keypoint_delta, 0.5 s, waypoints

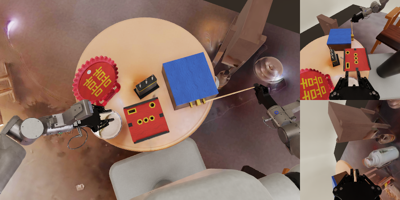R 450 1100 325, -25 50 83, 15 86 -48, 6. L -138 906 164, 78 58 24, 29 0 -96, 23. Camera 1176, 0 97 24, 100 0 0

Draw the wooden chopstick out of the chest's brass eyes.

R487535486501506497499495504 L500500500501500496499500505
